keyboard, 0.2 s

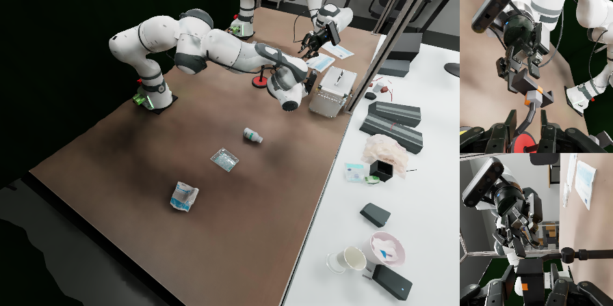R 369 563 983, 28 0 96, -1 100 0, 48. L 406 545 1055, -76 35 -55, -58 -75 32, 32. Camera 765, 1 82 57, 100 -1 0

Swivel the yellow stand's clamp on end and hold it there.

R> s1 x40 L> x1
